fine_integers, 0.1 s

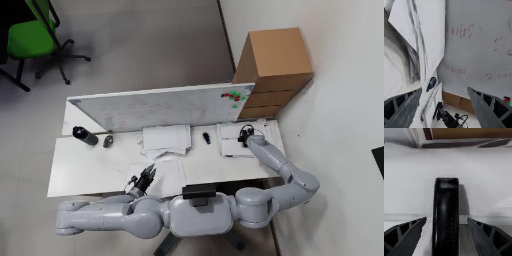R 410 -358 55, 43 -3 -90, -6 -100 1, 49. L 239 231 172, 79 -53 -30, 35 -2 94, 55. Camera 39 19 1357, 34 -2 -94, -8 -100 -1
41002,-35777,5506,30422,-841,6815,4884,23892,23074,17243,16003,10495,5463,5544

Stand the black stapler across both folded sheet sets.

41014,-35467,5524,30471,-796,6842,4962,23896,23061,17259,15995,10498,5469,5646
